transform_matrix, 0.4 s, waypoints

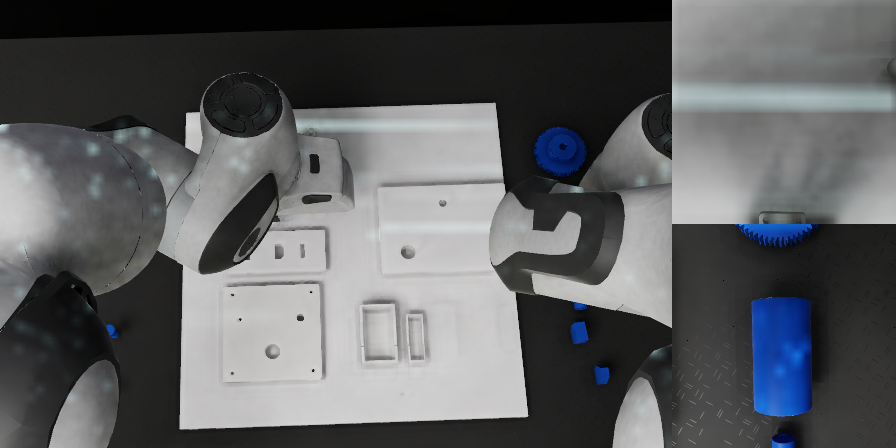R 433 -319 77, -1 0 -100, -4 -100 0, 52. L 501 37 24, 0 0 -100, 0 -100 0, 8. Camera 147 -23 1006, 32 -2 -95, -6 -100 0
right matrix: 0.999 -0.040 -0.006 0.433 -0.040 -0.999 -0.003 -0.319 -0.006 0.003 -1.000 0.077; gripper: 0.052
left matrix: 1.000 -0.001 -0.001 0.501 -0.001 -1.000 -0.004 0.037 -0.001 0.004 -1.000 0.024; gripper: 0.008

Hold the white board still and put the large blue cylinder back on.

right matrix: 1.000 -0.020 -0.004 0.469 -0.020 -1.000 0.003 -0.320 -0.004 -0.003 -1.000 0.039; gripper: 0.051
left matrix: 1.000 0.000 -0.001 0.501 0.000 -1.000 -0.005 0.039 -0.001 0.005 -1.000 0.023; gripper: 0.002
